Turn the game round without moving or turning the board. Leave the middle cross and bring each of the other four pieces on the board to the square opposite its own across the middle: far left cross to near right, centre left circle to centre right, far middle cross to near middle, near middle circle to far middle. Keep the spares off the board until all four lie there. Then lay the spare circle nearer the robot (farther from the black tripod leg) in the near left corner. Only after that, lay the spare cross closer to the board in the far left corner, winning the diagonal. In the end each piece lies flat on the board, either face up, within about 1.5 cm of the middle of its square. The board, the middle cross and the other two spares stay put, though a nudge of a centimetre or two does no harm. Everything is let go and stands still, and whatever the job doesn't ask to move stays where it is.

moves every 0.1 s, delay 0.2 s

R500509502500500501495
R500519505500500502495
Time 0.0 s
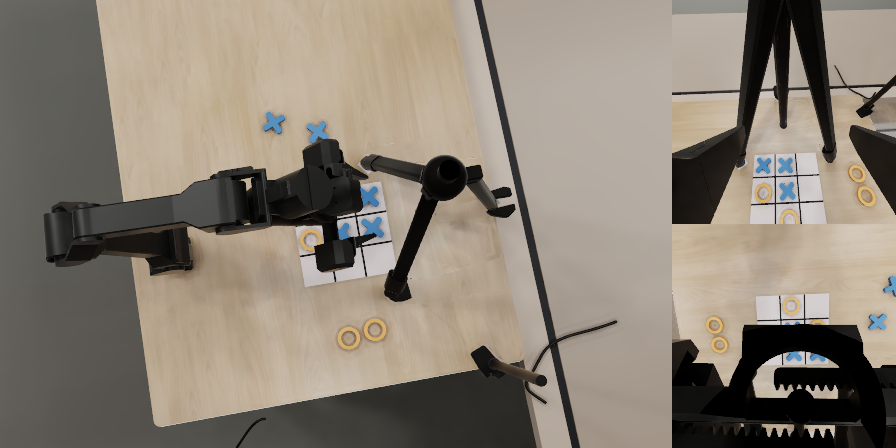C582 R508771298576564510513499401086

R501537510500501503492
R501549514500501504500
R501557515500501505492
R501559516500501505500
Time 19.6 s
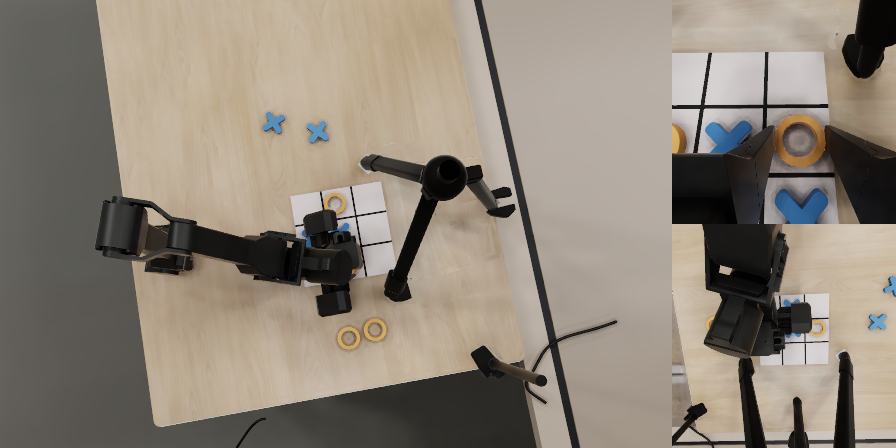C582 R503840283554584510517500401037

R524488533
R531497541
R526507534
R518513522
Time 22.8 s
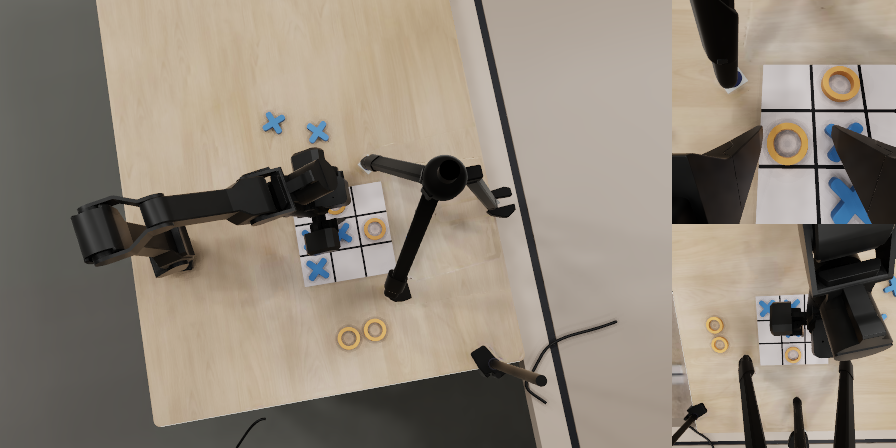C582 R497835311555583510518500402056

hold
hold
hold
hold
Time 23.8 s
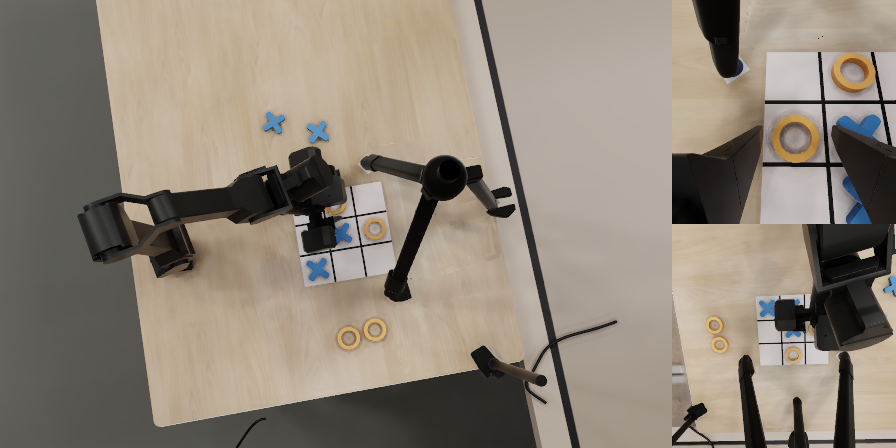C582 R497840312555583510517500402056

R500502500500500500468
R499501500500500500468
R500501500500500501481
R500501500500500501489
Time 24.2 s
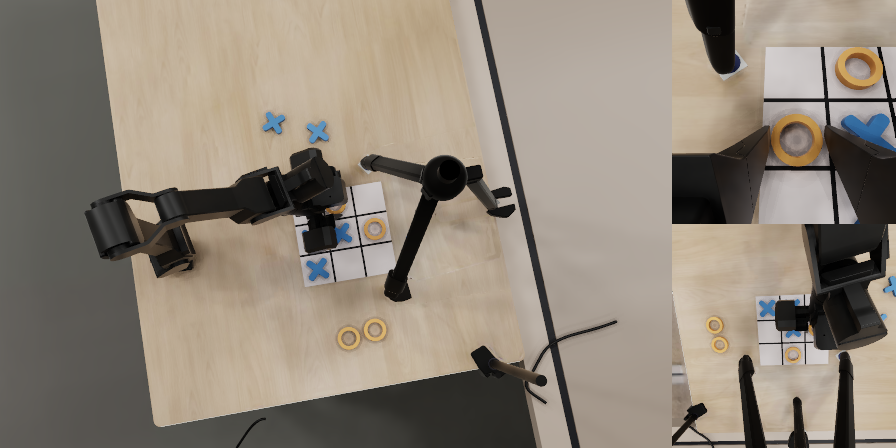C582 R497842312555583509518500402037

R500499500500500500489
R500500500500500500489
R499493500
R498485500
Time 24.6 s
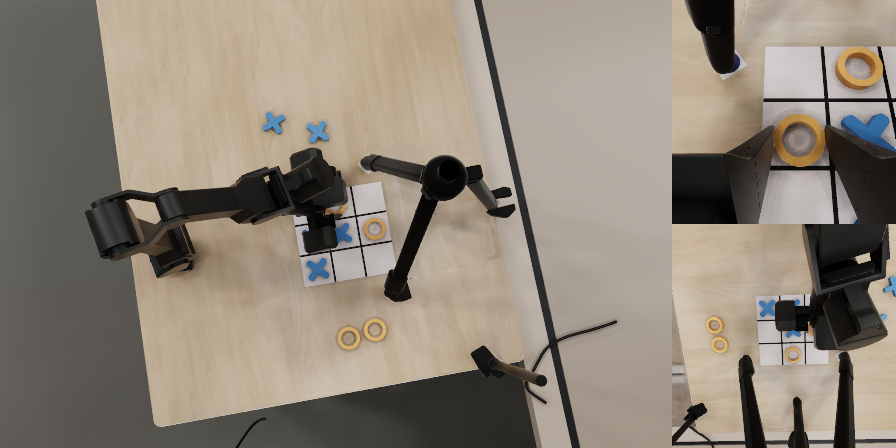C582 R497842312555583509517500402037

R500481491
R504481482
R509488463
R512495451
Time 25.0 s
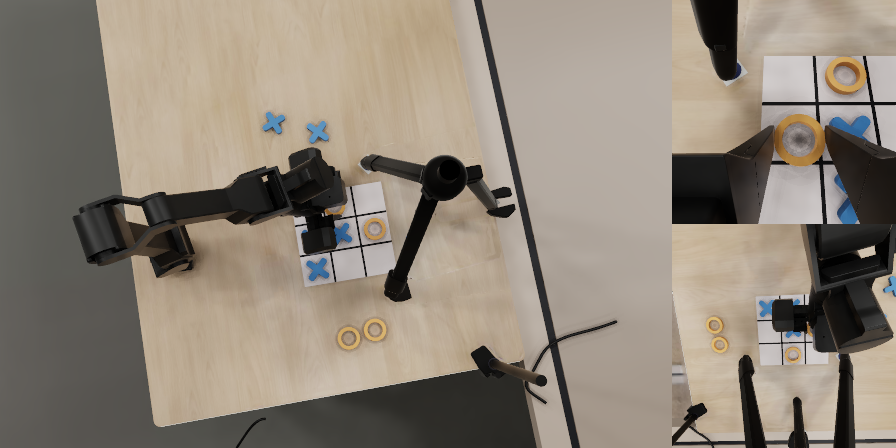C582 R497835308555583509517499401037

R512503446499500500490
R512506450
R509509465
R507510477
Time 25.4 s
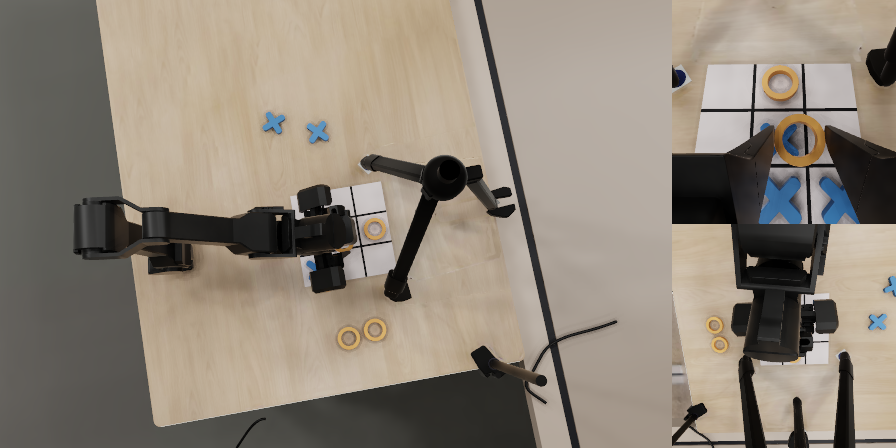C582 R502836289554583509517500401037

R503508492
R501502497
hold
hold
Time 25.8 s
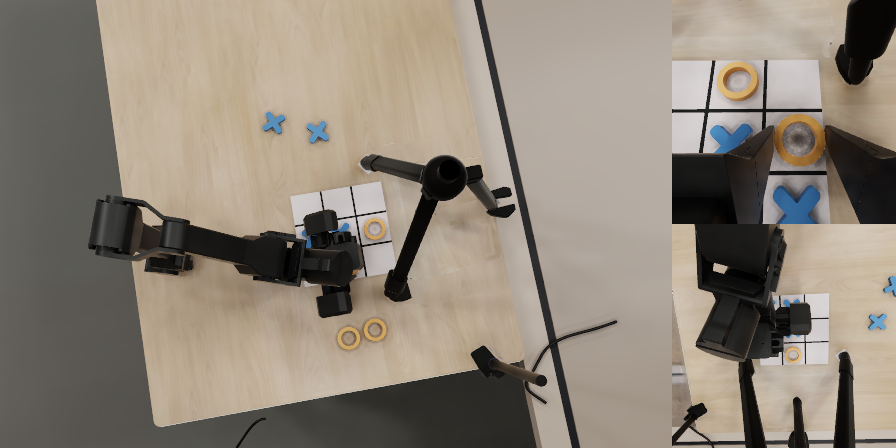C582 R503838283555583510518500402037

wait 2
R500505501
R501508501
R501508500
R500507500
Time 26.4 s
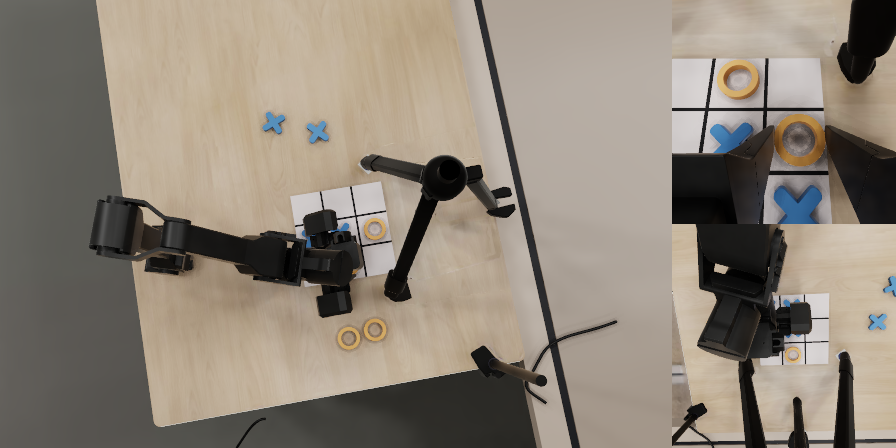C582 R503839283554583510518500402037

R500504499500501500518
R501501500500501499518
R501500500500500499514
hold
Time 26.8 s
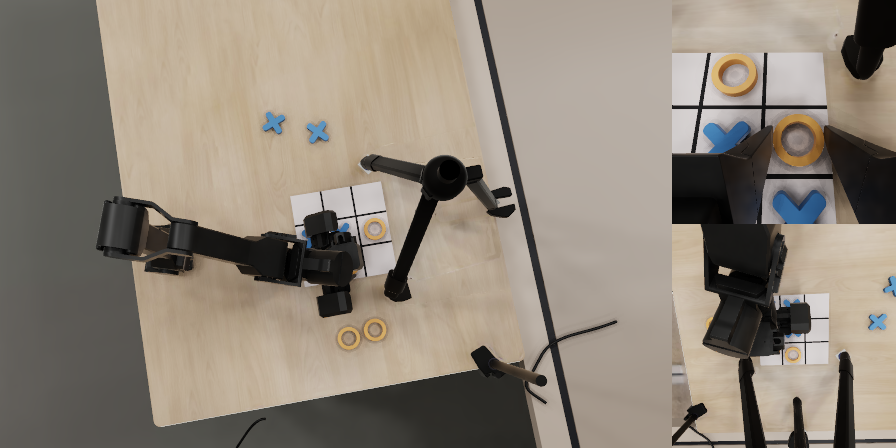C582 R503841283555583510517500401057

hold
hold
hold
hold
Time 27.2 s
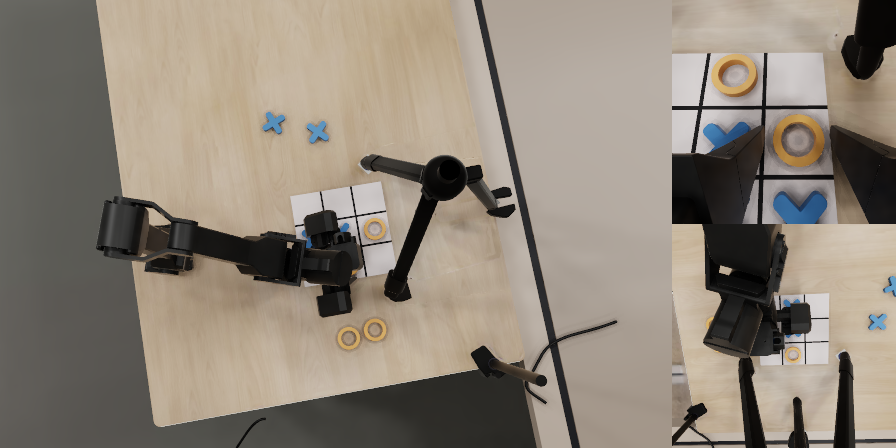C582 R503842283555583510517500401053

R498493499
R498485499
R498481492500502500500
R499481485500504500500
R499488469500507500500
R499496457500509500500
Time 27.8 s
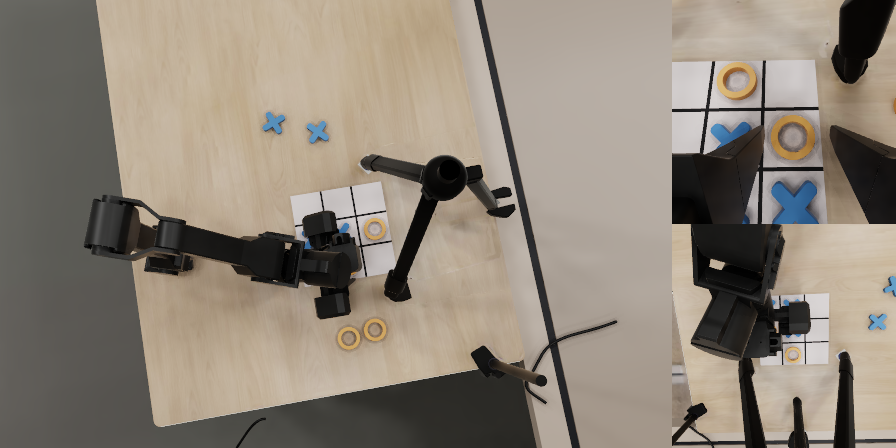C582 R503836281555583509515500401053

R498499451500510500500
R499498451499510500500
R499500453499510500500
R499502456500509499500
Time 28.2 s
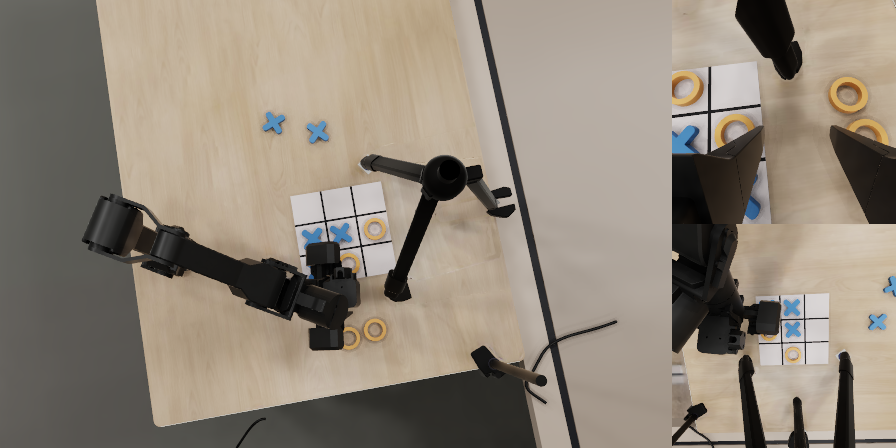C582 R502834262555583501501500400053

R499503469500506499500
R499503480500504500500
R501501492
R500500496
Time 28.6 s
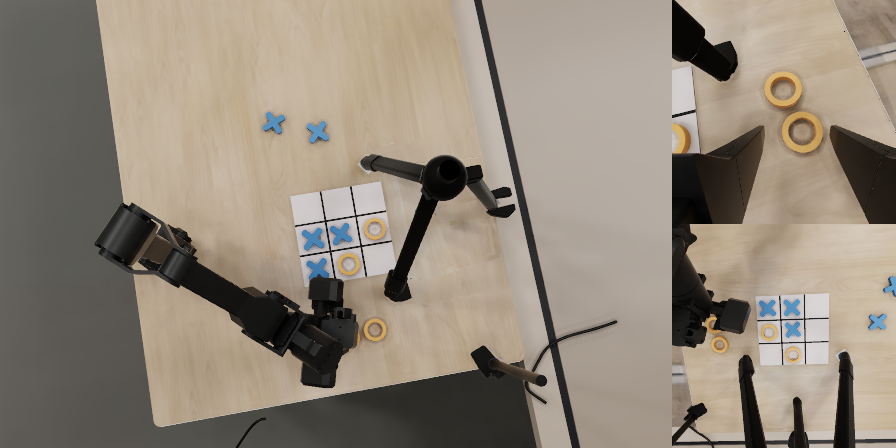C582 R502836250555583495492500400053

hold
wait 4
R503507500
R506515499
R506515499
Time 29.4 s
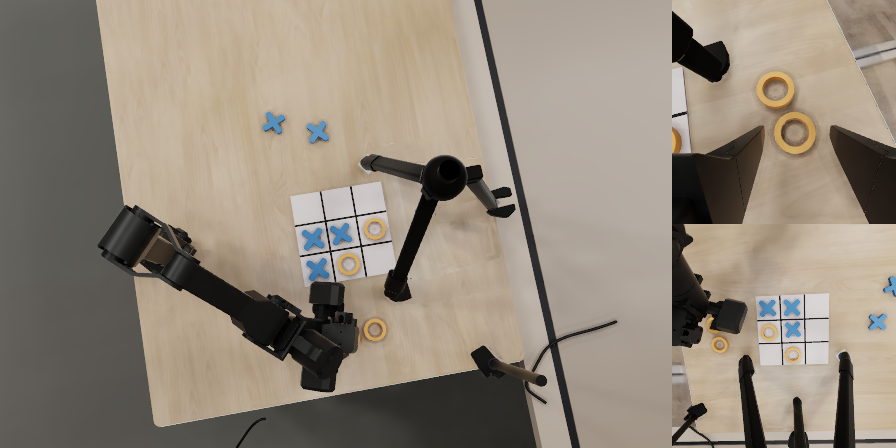C582 R502836249555583495491500400053

R503513499
R502508500
R500506500
R500503500500500500471
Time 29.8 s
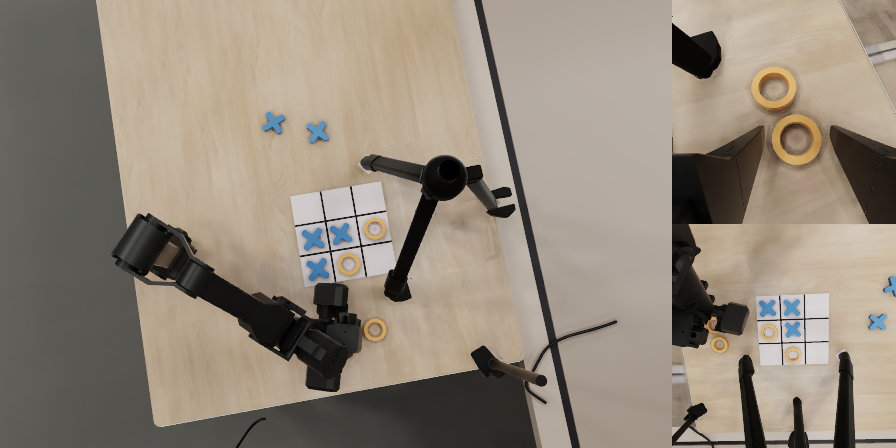C582 R504842248555583495491500400053

R501500499500500500471
R500499499500500500484
R500500499500500500489
R500500500500500500489
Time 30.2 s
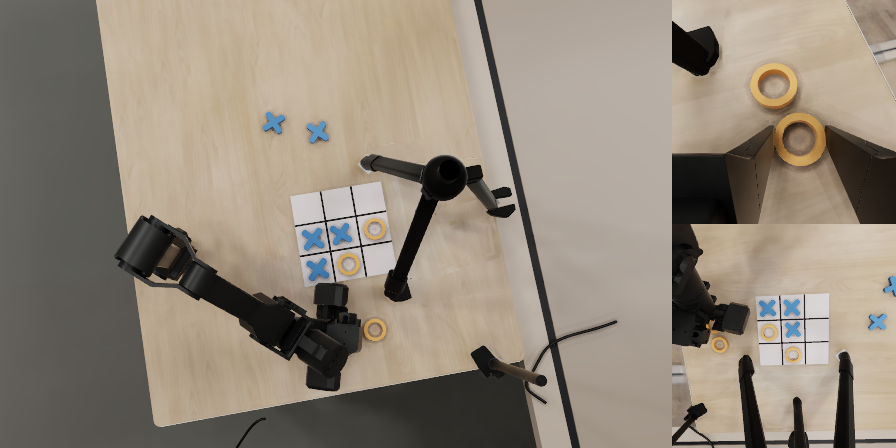C582 R504842248555583495491500400037

R501499499500500499489
R499493500
R498484500
R496481510
R494481518500498500490
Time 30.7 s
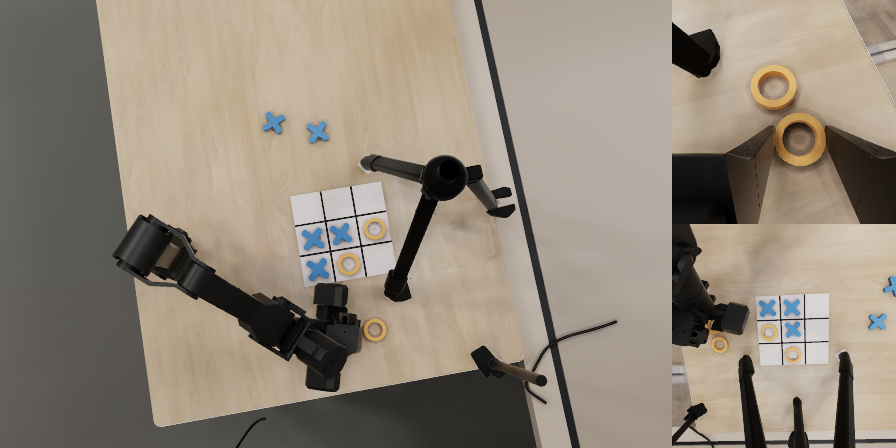C582 R504840248555583495491500400037

R489489536500496501490
R485495548500494500490
R482501556500493500490
R481502555501494500490
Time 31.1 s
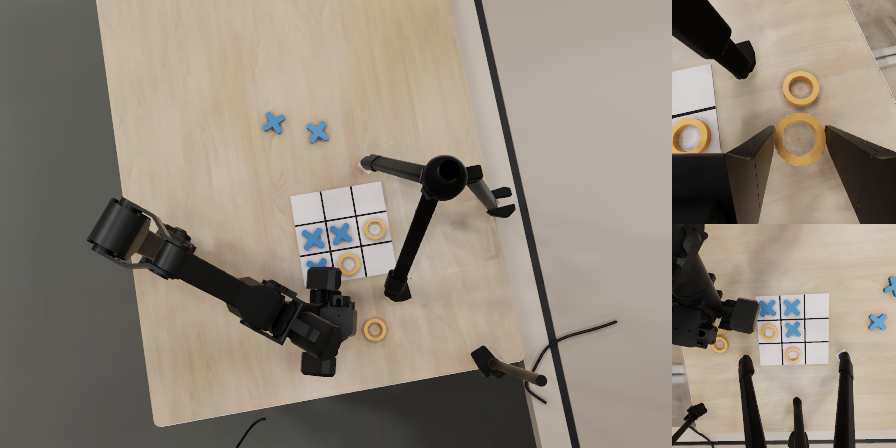C582 R500834261555583498497500400037

R482501556501493500490
R482500556500493500490
R483501556500493500490
R483502556501494500490
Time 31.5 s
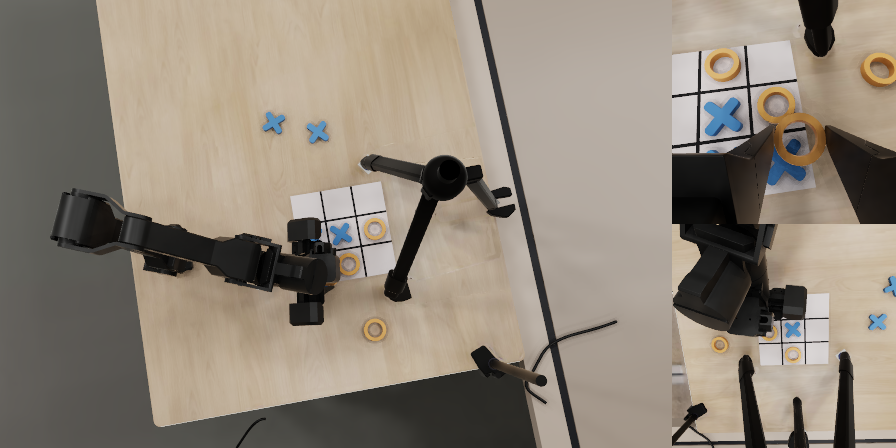C582 R492834283556583504507500400037

R483506553501494500490
R484510550501494500490
R489510535500496500490
R494506522
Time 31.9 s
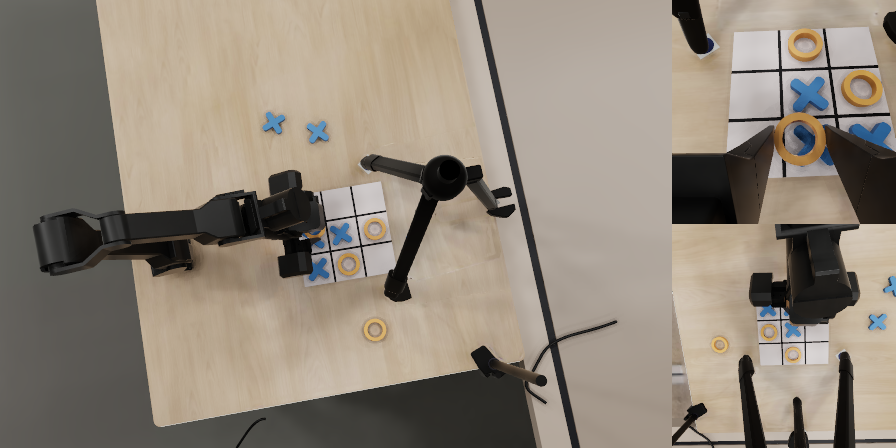C582 R485837305555583509516500401037

R497504509
R499501502
hold
hold
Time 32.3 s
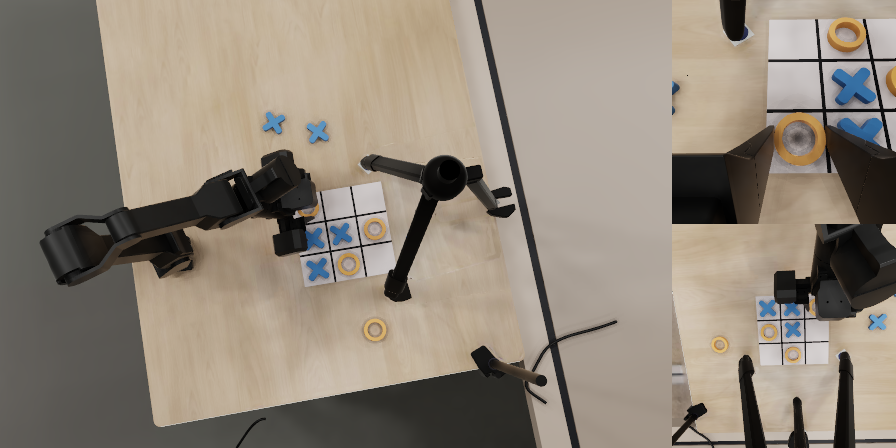C582 R484838310555583509516500401037

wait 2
R500505500
R499509501
R499510500
R500507500
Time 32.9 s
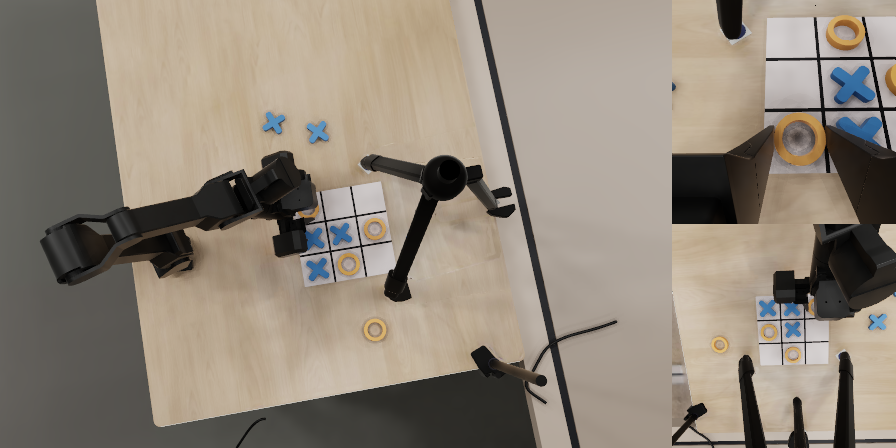C582 R484840310555583509517500401037

R500504500500499500518
R500501500501499500518
R500500500500500500514
hold
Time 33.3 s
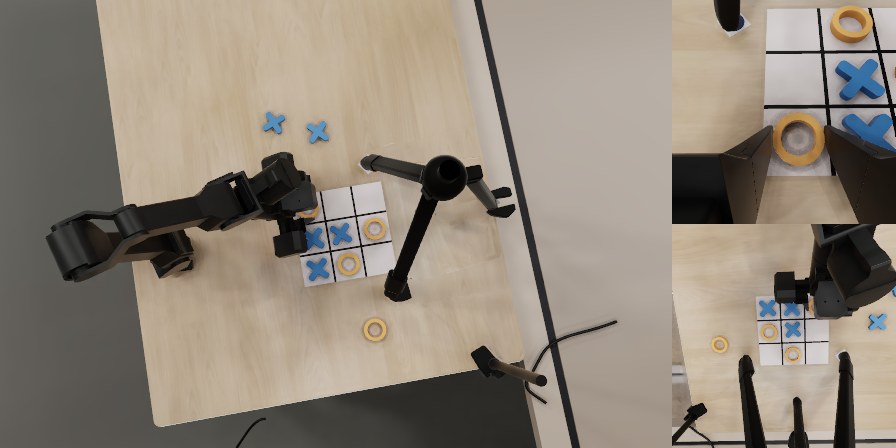C582 R484842310555583509517500401057

hold
hold
hold
hold
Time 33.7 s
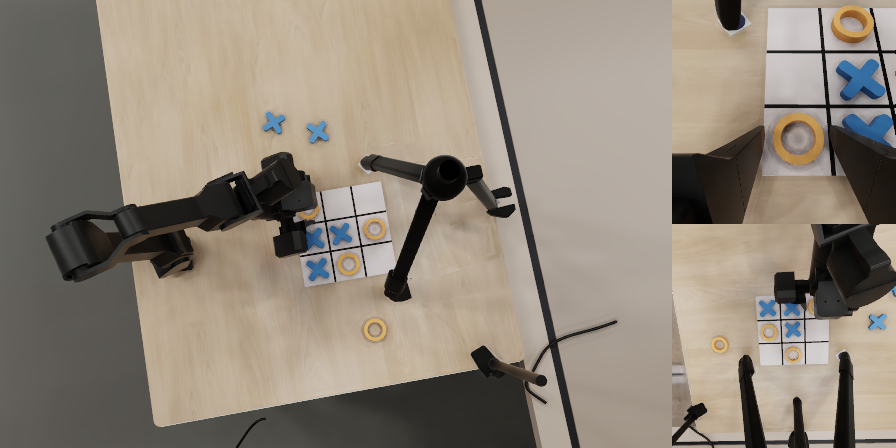C582 R484842310555583509517499402053

R499493500
R498486499
R498482508
R499481516501499500500
R500488533
R500496544500499501500
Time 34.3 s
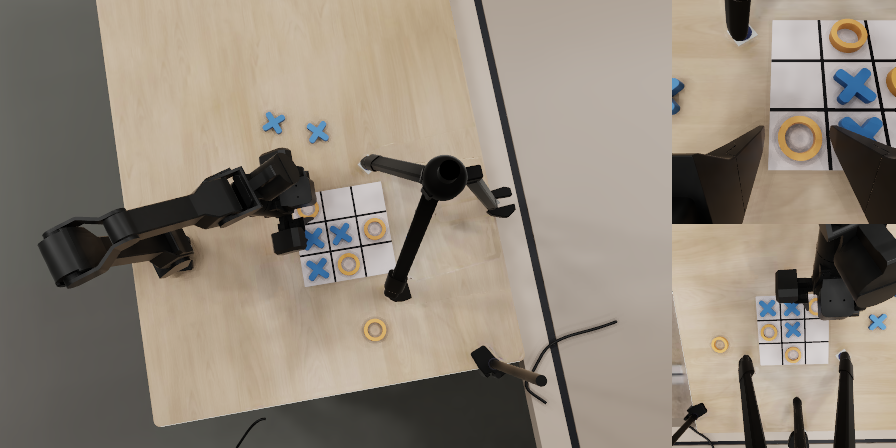C582 R483835313555583510518500402053

R499499552
R500499552500499500500
R500501549
R501502546501499500500
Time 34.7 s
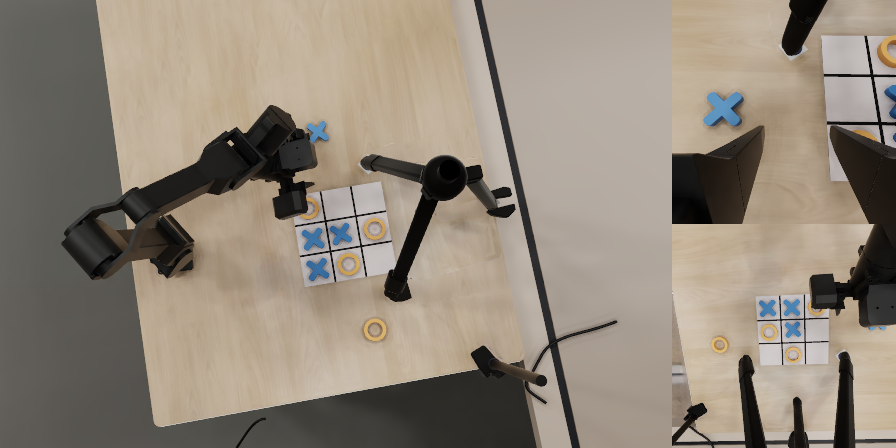C582 R483834332555583511520499402053

R500503532
R499503521
R500502509
R500501503
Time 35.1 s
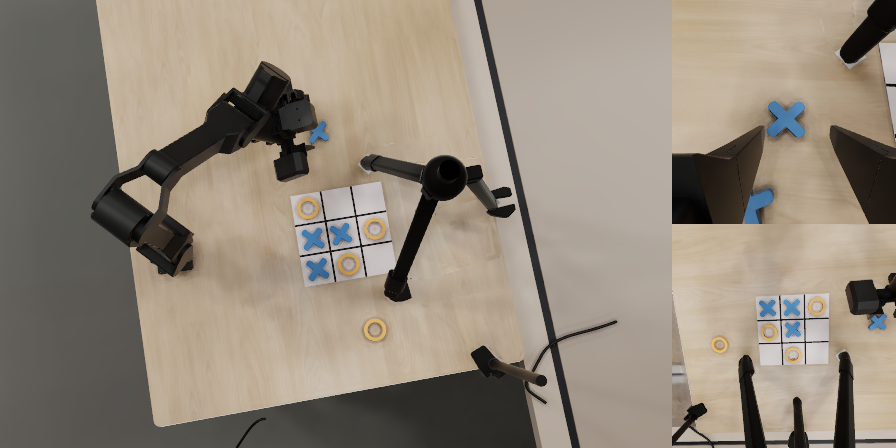C582 R483836346555583511521500402053

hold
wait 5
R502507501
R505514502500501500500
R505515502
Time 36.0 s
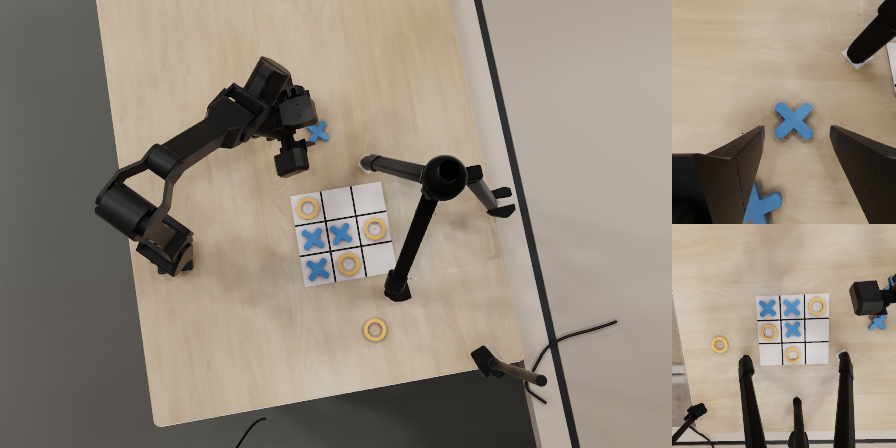C582 R484837346555583511520500402053

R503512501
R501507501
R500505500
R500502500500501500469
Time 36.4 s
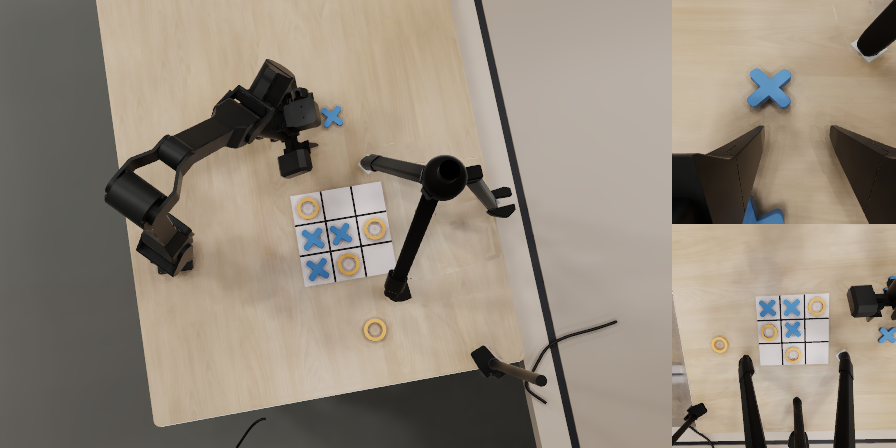C582 R485842347555583511519500402053

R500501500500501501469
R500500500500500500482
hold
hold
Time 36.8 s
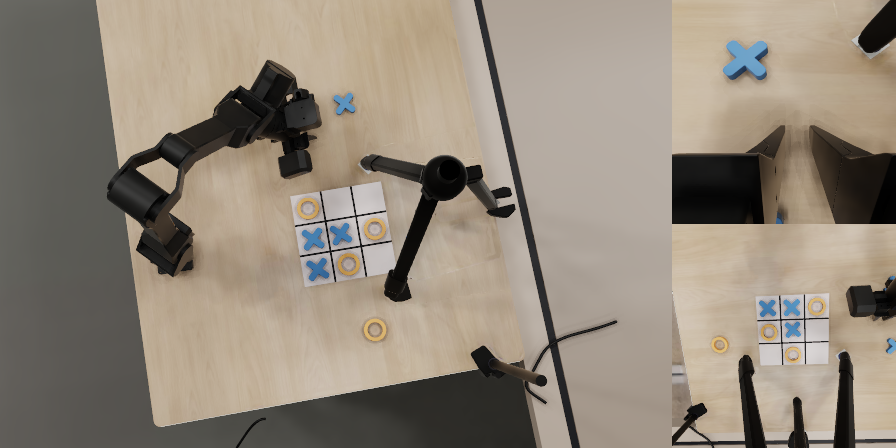C582 R485842347554583510519500402019

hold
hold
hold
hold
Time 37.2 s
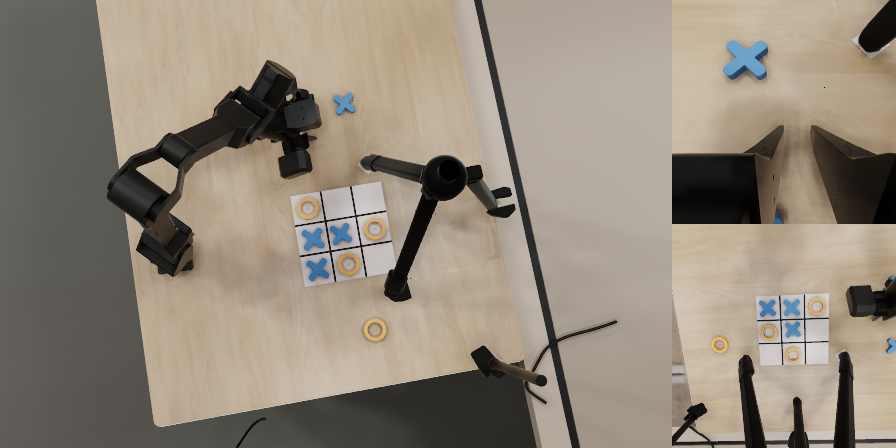C582 R485842347555583510519500402021

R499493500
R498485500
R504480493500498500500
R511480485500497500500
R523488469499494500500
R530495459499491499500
